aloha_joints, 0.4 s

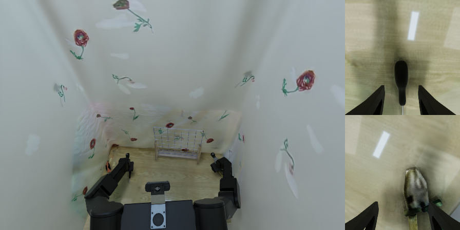R joints -23 29 2 -45 -13 39 56, 436 -422 40, 17 6 -98, 39 -92 1, 59. L joints 31 -29 -50 60 54 22 -65, 448 290 44, 4 0 -100, 5 -100 0, 39. Camera -113 -55 1347, 66 -2 -75, -4 -100 -1
[0.547, -0.500, -0.873, 1.048, 0.945, 0.380, -1.130, 0.39, -0.394, 0.503, 0.036, -0.793, -0.227, 0.686, 0.978, 0.59]

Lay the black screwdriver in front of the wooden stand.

[0.571, -0.488, -0.871, 1.016, 0.948, 0.377, -1.145, 0.40, -0.472, 0.530, 0.065, -0.682, -0.215, 0.729, 0.926, 0.59]
